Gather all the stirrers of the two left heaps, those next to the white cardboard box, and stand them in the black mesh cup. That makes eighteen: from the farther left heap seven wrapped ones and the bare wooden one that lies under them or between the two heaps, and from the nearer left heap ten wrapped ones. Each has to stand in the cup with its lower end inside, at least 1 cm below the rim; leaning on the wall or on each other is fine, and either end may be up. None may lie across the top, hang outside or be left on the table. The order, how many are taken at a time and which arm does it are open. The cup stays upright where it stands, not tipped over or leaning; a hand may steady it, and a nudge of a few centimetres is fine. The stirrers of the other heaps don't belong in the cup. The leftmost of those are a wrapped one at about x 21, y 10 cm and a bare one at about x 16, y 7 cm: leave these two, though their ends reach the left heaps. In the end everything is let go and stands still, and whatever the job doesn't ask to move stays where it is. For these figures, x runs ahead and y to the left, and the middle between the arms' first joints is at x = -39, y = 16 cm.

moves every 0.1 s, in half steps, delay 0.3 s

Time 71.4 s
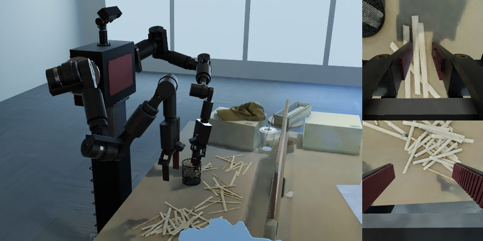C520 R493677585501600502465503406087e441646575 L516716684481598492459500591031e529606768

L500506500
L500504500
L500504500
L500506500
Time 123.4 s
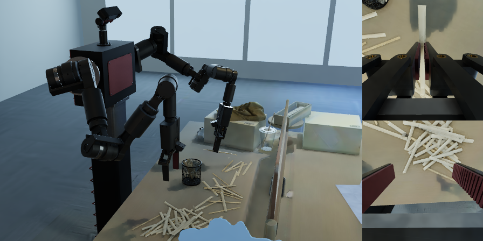C520 R493677585501600502465503406087e441646575 L540696690478596482474512596006e532622780

L461460444493472515500
L461460444493470515500
L461458444491470516500
L461460444491470516500
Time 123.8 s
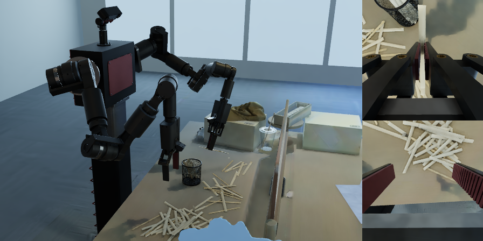C520 R493677585501600502465503406087e441646575 L532688678472592471451512586006e531622778

L462460446493472515500
L462460446493472515500
L461460444493470515500
L461460444490470514500
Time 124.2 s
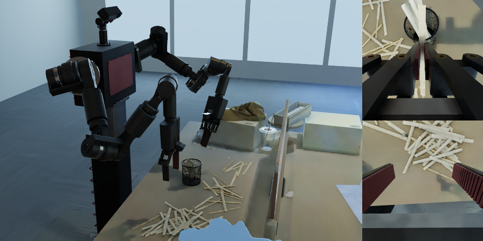C520 R493677585501600502465503406087e441646575 L524679666470586459430510571006e529624777

L462460446490472514500
L462462446493472515500
L460460442486478515500
L458458441479486514500e493514505
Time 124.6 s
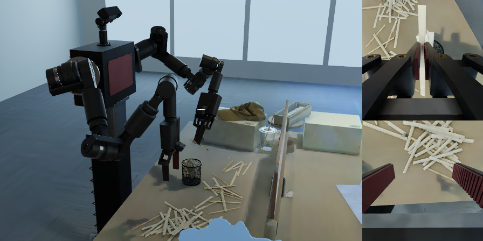C520 R493677585501600502465503406087e441646575 L516670654472580447415504552006e527627776

L467466454482494510500e498510507
L474476467484500508500
L487488481491500505500
L496498495
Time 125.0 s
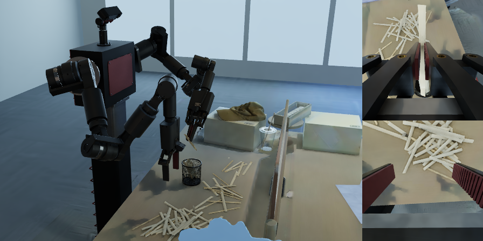C520 R493677585501600502465503406087e441646575 L507662642471570434409500541006e525630775

L500500500
hold
hold
L499512498496500501500
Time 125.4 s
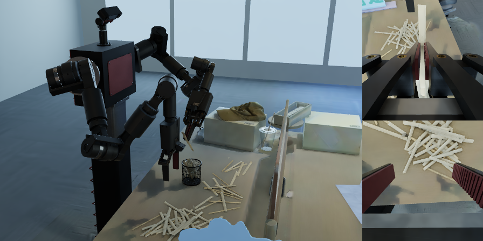C520 R493677585501600502465503406087e441646575 L507661640469566432409500541006e524631776

L500524500
L499520503496500501500
L500520500496500501500
L500526500495500504500e503514520
L499522503e505510521
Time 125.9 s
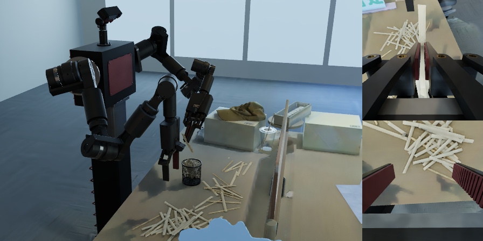C520 R493677585501600502465503406087e441646575 L506663640469565431409500541006e523633777

L502524506496498501500
L503528503494500502500
L501524504
L503522508497498503500
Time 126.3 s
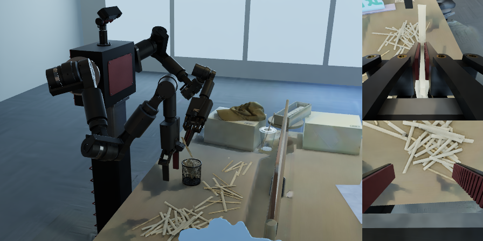C520 R493677585501600502465503406087e441646575 L506667640468561428409500541006e523637781

L503524509494498502500
L503522508497500503500e504510522
L503522509497500503500e505508521
L507524513494500502500
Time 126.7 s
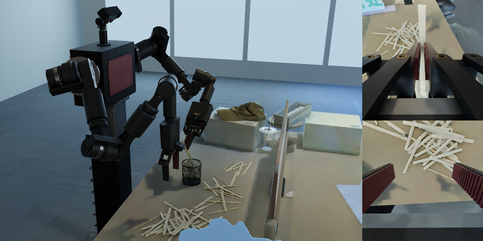C520 R493677585501600502465503406087e441646575 L506673641467558426409501541006e522641784

L504522511
L504522511497498503500
L507524513493500505500
L506520511495500504500
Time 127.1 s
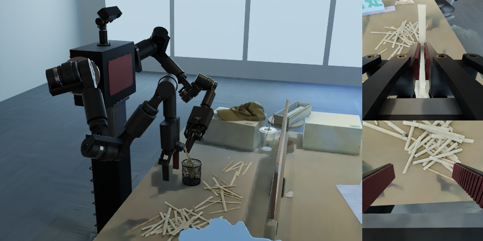C520 R493677585501600502465503406087e441646575 L507677643466556425409501542006e522643788

L504522511
L505524513
L504520511
L506520511
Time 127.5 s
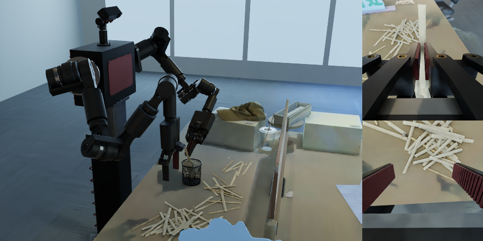C520 R493677585501600502465503406087e441646575 L508682645465553423409500542006e520647792

L506522511
L505518509
L501508504500500500515
L501502502500500500515e508496506
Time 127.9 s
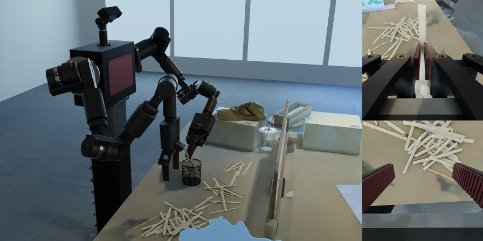C520 R493677585501600502465503406087e441646575 L509685647465552422409501542006e519648794

L500500500500500500511e508494504
hold
hold
hold
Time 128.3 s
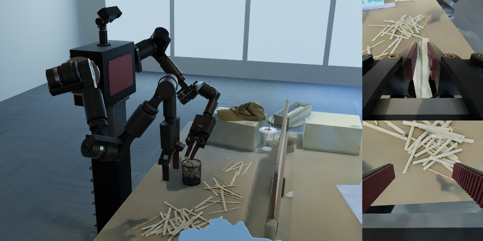C520 R493677585501600502465503406087e441646575 L509686648465552422409500542018e519649795

hold
L505482507508500497500
L507464514514500493500
L519444525523504486505
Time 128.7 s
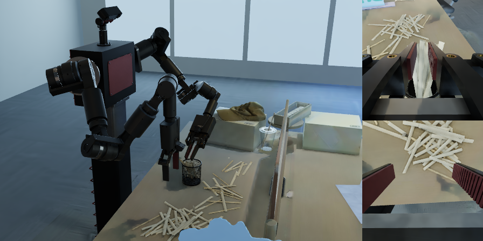C520 R493677585501600502465503406087e441646575 L509687648465552422409500542018e520648795

L532434536529504481505
L549434544531504479500
L558442550531506480500
L565446551534504482500
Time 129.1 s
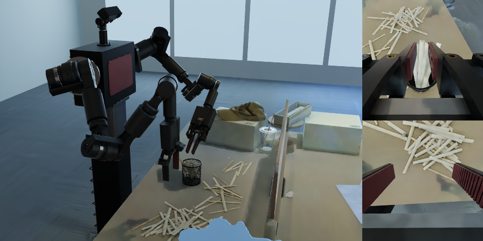C520 R493677585501600502465503406087e441646575 L513677654468567433409499542021e528637791

L565444551534502482500
L562444550532502482500
L560446549530504483500
L545458537523502486500
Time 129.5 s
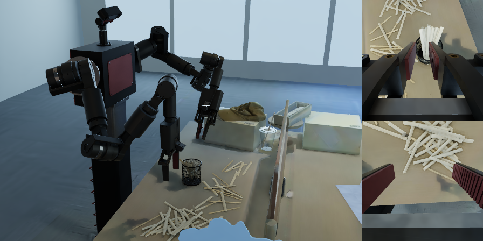C520 R493677585501600502465503406087e441646575 L525666665477585453411500545021e535618782

L532468525518500490500
L515484512509502495500
L505494502
hold
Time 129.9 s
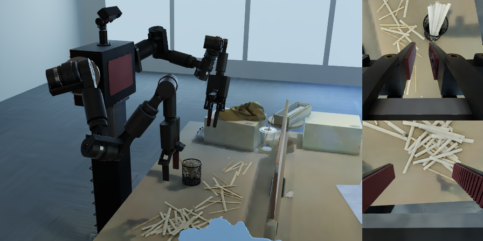C520 R493677585501600502465503406087e441646575 L536658674486594470411501546021e536603775

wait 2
L511526500504498499500e494508494
L538592506511498496500e482530485
L567672523520498491500e468554475
L579724555530498487500e457572473
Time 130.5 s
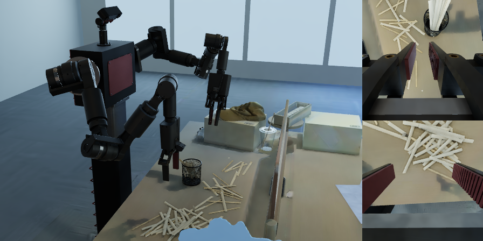C520 R493677585501600502465503406087e441646575 L537658674487595471411501546021e534602773

L573730587533500486500e450576473
L555692595531504485500e454568482
L529622570520504491500e469544490
L509550531509500497500e485516495
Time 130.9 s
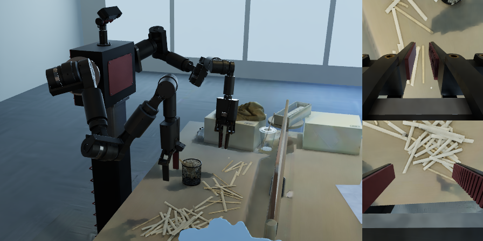C520 R493677585501600502465503406087e441646575 L553699684496599489412501547021e527612768

L499510504
hold
hold
hold
